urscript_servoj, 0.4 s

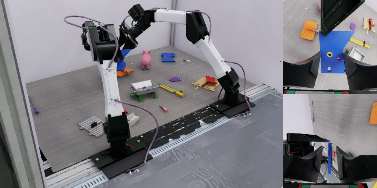R joints 19 134 130 -45 -37 39, 494 -12 185, 30 74 -60, 2 -64 -77, 34. L joints -17 118 95 -20 51 16, 449 34 166, 22 -88 -42, -88 -37 30, 60. Camera -726 720 745, 71 -50 -50, -58 -82 0
servoj([0.3252, 2.3418, 2.2705, -0.7937, -0.6452, 0.6884]) # right
rq_move(159) # right
servoj([-0.3003, 2.0518, 1.6577, -0.3473, 0.8868, 0.2770]) # left
rq_move(85) # left

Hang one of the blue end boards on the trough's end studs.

servoj([0.3250, 2.3582, 2.3060, -0.8254, -0.6469, 0.6904]) # right
rq_move(255) # right
servoj([-0.3008, 2.0525, 1.6631, -0.3555, 0.8855, 0.2785]) # left
rq_move(201) # left
